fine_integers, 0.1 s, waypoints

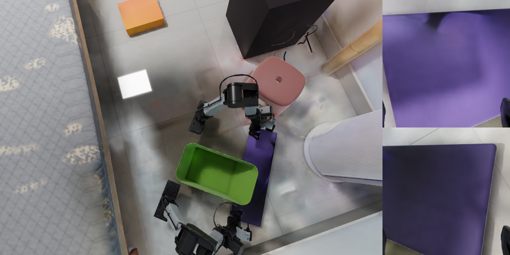R 426 -214 100, 56 47 -68, 35 -88 -32, 98. L 384 318 88, 61 -31 -73, -15 -95 28, 98. Camera 47 -11 1180, -7 18 -98, 93 36 0
42616,-21416,9983,-25208,-3076,-9231,9820,38358,31755,8803,26544,-710,9581,9820

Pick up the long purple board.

40775,-21120,5850,-24689,-3343,-9461,9820,36276,32199,6009,26240,-758,10757,9820
